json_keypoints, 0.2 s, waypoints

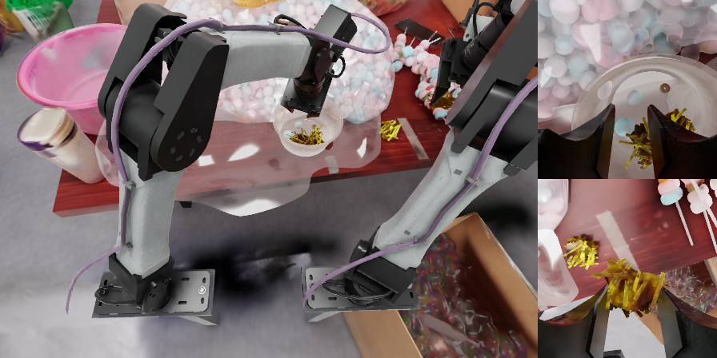R 352 -407 124, 31 -8 -95, -26 -97 -1, 47. L 385 -105 66, 55 -12 -83, -35 -93 -10, 34. Camera -86 -12 564, 50 -2 -87, -3 -100 1
{"right": {"points": [314.9, -397.7, 237.3, 361.2, -374.6, 124.0, 343.7, -439.2, 123.4]}, "left": {"points": [319.3, -90.6, 165.3, 376.0, -129.9, 63.5, 394.6, -80.0, 68.7]}}

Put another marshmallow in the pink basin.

{"right": {"points": [314.9, -397.6, 237.1, 360.6, -376.1, 123.7, 344.0, -437.4, 123.2]}, "left": {"points": [321.9, -92.9, 152.2, 374.8, -130.5, 47.9, 394.0, -81.1, 53.4]}}
